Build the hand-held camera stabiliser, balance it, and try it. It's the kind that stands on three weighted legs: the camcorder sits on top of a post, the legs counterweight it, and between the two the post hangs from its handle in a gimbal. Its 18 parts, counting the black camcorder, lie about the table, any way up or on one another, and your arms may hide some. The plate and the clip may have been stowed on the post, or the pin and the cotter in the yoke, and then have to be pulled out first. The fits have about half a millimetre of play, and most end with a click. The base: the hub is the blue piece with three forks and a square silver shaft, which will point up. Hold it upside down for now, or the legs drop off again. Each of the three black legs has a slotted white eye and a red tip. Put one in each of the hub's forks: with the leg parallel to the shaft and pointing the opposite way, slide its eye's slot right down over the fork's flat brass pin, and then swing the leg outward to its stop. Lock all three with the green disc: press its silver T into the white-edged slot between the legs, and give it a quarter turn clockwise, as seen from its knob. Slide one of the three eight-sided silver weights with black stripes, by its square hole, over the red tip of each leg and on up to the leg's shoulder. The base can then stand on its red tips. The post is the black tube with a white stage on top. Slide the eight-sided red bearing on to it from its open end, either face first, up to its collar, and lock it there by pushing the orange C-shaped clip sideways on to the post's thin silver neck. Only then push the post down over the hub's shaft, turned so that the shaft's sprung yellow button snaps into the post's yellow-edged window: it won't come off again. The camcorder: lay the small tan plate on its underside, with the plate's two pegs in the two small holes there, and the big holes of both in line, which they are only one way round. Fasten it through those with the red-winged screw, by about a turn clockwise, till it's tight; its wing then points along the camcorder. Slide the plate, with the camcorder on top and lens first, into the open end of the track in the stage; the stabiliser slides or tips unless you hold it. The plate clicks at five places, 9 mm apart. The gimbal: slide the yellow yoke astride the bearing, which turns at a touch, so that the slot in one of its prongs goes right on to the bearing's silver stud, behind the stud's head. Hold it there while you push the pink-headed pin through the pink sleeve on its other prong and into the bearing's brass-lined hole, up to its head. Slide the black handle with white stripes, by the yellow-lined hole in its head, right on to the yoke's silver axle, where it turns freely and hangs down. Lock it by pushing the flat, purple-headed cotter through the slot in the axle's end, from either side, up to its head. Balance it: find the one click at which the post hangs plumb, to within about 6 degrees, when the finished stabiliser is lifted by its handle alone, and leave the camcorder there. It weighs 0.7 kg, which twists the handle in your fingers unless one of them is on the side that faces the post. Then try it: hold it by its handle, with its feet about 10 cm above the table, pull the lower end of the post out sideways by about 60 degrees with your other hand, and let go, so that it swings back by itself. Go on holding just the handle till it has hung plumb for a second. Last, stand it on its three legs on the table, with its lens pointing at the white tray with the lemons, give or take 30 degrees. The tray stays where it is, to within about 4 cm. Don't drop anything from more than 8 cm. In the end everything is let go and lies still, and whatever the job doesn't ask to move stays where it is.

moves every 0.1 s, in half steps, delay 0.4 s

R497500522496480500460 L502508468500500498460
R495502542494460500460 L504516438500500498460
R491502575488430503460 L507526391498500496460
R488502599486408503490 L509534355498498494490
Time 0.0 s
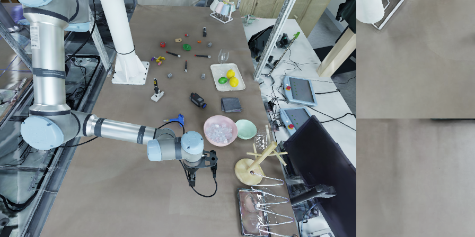C555 R519716323506600500496500400087 L536694754505600507481507402088

R486502619482390503470 L509542327495498492460
R482502631482380503485 L510546309495498492469
R481502640482374505500 L509548299495498490484
R481502644482370505500 L509550293495498490487
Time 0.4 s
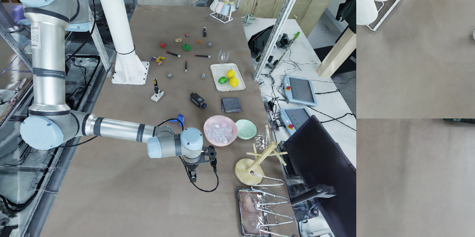C555 R518716329505600498515497401060 L537696745506600506482507402066

R483502645482368505500 L509550291495498490490
R483502645482366505500 L508550289495498490500
R483502647482366505500 L510550287495500490500
R481502647484366505500 L510548287495500490500
